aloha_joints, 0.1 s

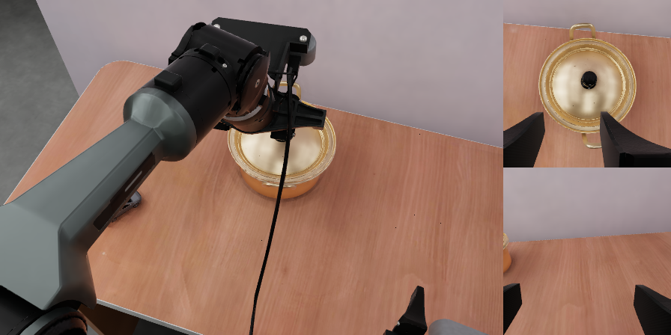R joints -4 8 -2 0 18 4, 182 -165 146, 94 -5 -35, -7 -100 -4, 100. L joints -12 80 -62 6 50 -17, 344 120 186, 48 1 -88, 8 -100 3, 51. Camera -27 10 658, 53 17 -83, 31 -95 0
[-0.207, 1.395, -1.089, 0.103, 0.881, -0.304, 0.51, -0.074, 0.133, -0.029, -0.006, 0.320, 0.068, 1.00]

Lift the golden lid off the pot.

[-0.254, 1.624, -1.286, 0.126, 0.992, -0.382, 0.50, -0.074, 0.133, -0.029, -0.006, 0.320, 0.068, 1.00]
